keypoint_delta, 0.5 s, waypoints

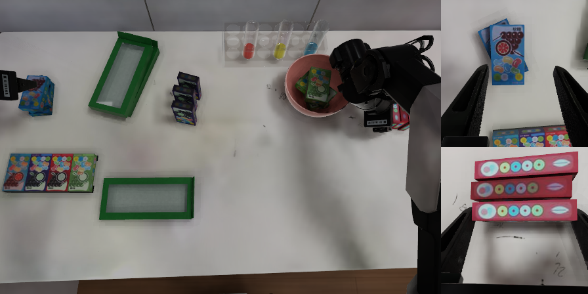R 377 589 282, 69 71 14, -5 25 -97, 87. L -408 506 296, 5 85 52, 100 0 -8, 63. Camera 622, 0 95 31, 100 0 0

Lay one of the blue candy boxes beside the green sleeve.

R500500500500501495500499505 L490562514491500504500499500
